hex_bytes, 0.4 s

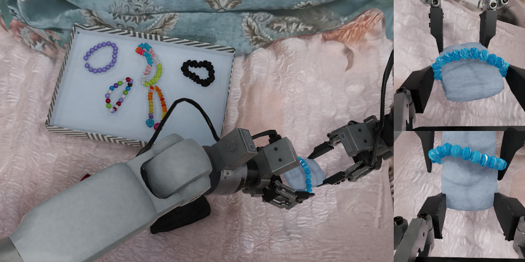R 212 1004 336, -72 65 -25, -34 -1 94, 48. L 188 992 323, 75 64 16, 29 -10 -95, 73. Camera 1062, 0 92 38, 100 0 0

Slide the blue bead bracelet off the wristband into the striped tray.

800800800800800800F1F7F1812763800800800AAC
